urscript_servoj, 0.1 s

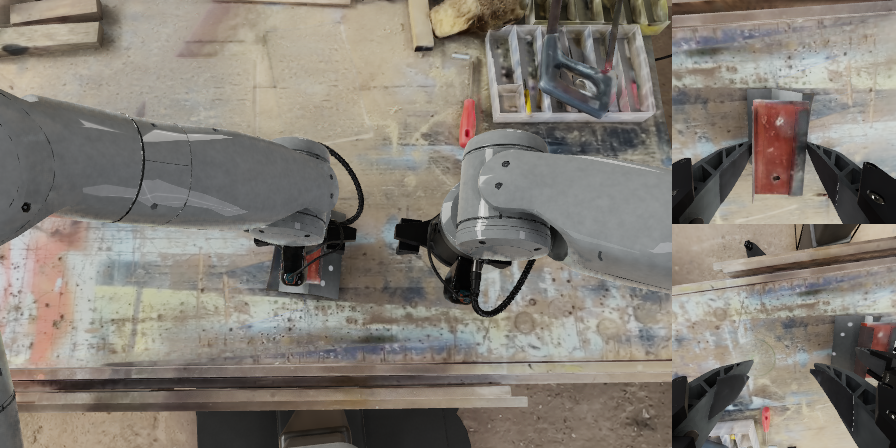R joints 23 -26 -37 -133 -7 -13 70, 278 -194 152, 0 0 -100, 22 98 0, 78. L joints 157 89 -129 -102 -5 -12 -39, 319 -5 65, 0 0 -100, 17 99 0, 62. Camera 150 -29 839, 25 -3 -97, -8 -100 2
servoj([0.4087, -0.4464, -0.6477, -2.3177, -0.1212, -0.2301, 1.2259]) # right
rq_move(4) # right
servoj([2.7369, 1.5450, -2.2585, -1.7854, -0.0833, -0.2125, -0.6738]) # left
rq_move(53) # left

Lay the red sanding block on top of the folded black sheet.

rq_move(0) # right
servoj([2.7676, 1.5521, -2.2440, -1.7694, -0.0595, -0.2021, -0.6591]) # left
rq_move(187) # left
